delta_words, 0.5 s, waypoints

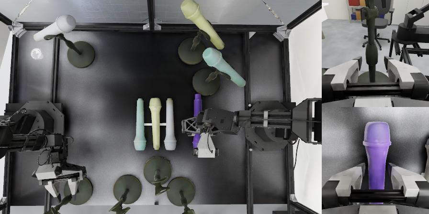R 165 905 -26, 1 98 -22, -100 1 0, 48. L -328 810 -265, 12 15 -98, -99 0 -12, 46. Camera 927, 1 100 8, 100 -1 0

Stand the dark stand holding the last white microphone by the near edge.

R left 5 up 49 away 1 ccw 1 tipleft 1 open 1 L left 9 up 15 away 57 tipnear 1 ccw 1 tipleft 1 open 1
